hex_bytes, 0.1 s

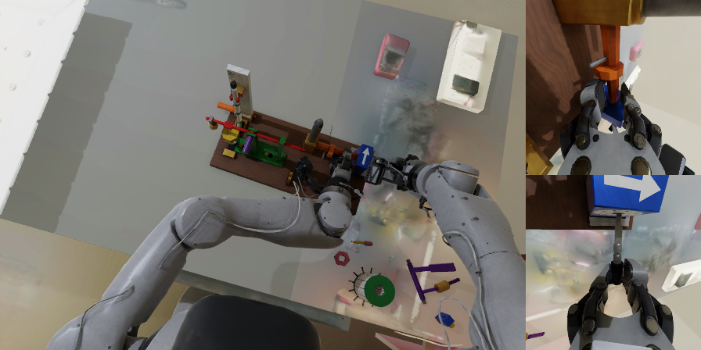R 365 948 223, -13 92 38, 26 -33 91, 20. L 230 954 266, 29 48 83, 16 -88 45, 22. Camera 1031, 0 98 21, 100 0 0

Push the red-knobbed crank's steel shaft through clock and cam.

80D801807800800800FFF80F7EF80380B80C802D53
